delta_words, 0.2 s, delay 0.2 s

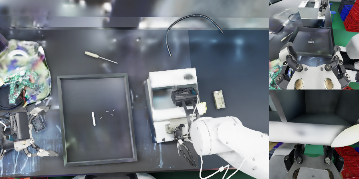R 232 860 53, -2 99 12, 98 0 17, 63. L -152 826 49, 94 26 21, 22 0 -98, 120. Camera 958, 8 98 20, 100 -9 0

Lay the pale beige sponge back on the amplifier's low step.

R right 10 up 32 near 2 tipaway 0 open 1 L right 0 tipaway 0
